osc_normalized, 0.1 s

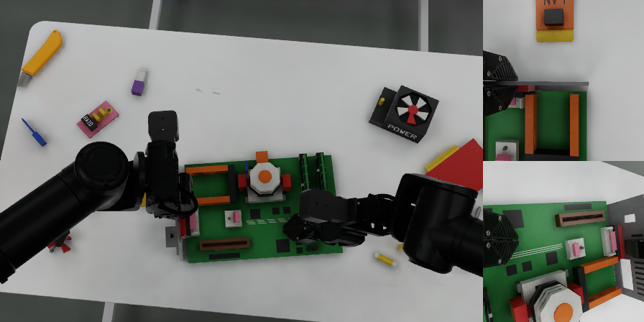R 361 -36 31, 0 57 -82, 100 0 0, 0. L 369 185 55, 0 0 -100, 17 -99 0, 4. Camera 128 38 1158, 31 3 -95, 10 -99 0

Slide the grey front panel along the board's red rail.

[0.000, 0.000, 0.000, 0.000, 0.000, 0.000, 1.00, 0.000, 0.000, 0.000, 0.000, 0.000, 0.000, 0.98]
